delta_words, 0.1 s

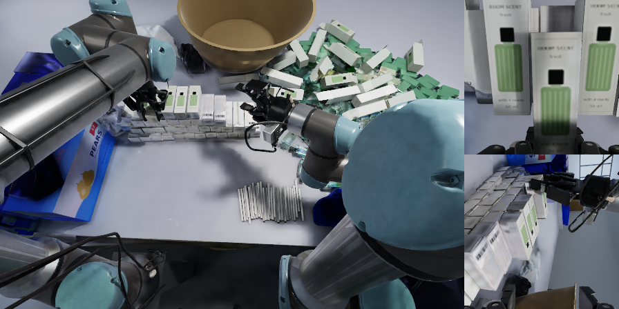R 18 511 424, -75 27 61, -20 -96 17, 67. L -266 587 409, 1 96 -26, 100 -1 0, 38. Camera 750, -2 91 42, 100 2 0

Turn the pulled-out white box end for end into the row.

R right 0 tipaway 0 open 1 L down 21 tipaway 0 close 38
